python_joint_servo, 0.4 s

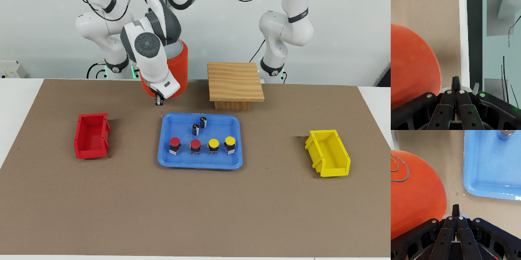R joints 19 -2 10 -122 10 106 -62, 377 -142 146, -32 4 -95, 95 -3 -32, 0. L joints -41 4 -52 -120 28 123 -10, 100 -147 140, 32 -4 -95, -95 5 -32, 0. Camera 1048 -46 873, -58 4 -82, 2 100 3
right.servo_j([0.330, -0.042, 0.176, -2.137, 0.182, 1.848, -1.083])
right.gripper.move(0.000)
left.servo_j([-0.712, 0.078, -0.914, -2.093, 0.493, 2.149, -0.176])
left.gripper.move(0.000)

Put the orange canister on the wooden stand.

right.servo_j([0.367, -0.071, 0.213, -2.071, 0.213, 1.696, -0.993])
left.servo_j([-0.673, -0.126, -0.870, -2.149, 0.354, 2.131, -0.017])
